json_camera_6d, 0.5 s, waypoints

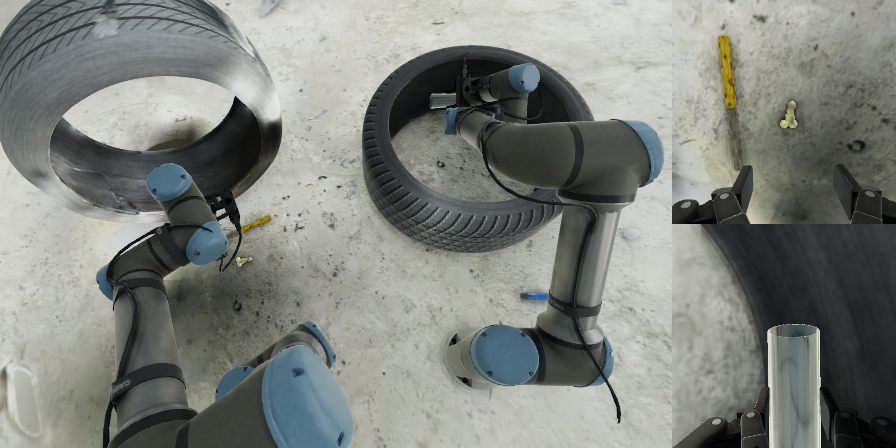R 399 -433 1180, -35 -16 92, -4 -98 -19, 44. L -312 51 908, 2 43 90, 41 82 -39, 70. Camera 994, -9 -39 -92
{"right": {"position": [0.399, -0.433, 1.180], "rotation": [-0.936, 0.106, -0.336, -0.043, -0.981, -0.189], "gripper": 0.044}, "left": {"position": [-0.312, 0.051, 0.908], "rotation": [0.911, -0.381, 0.160, 0.413, 0.821, -0.394], "gripper": 0.070}}

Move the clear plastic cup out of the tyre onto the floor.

{"right": {"position": [0.421, -0.396, 1.063], "rotation": [-0.945, -0.053, -0.322, 0.116, -0.977, -0.179], "gripper": 0.004}, "left": {"position": [-0.313, 0.052, 0.908], "rotation": [0.914, -0.373, 0.162, 0.407, 0.825, -0.392], "gripper": 0.070}}
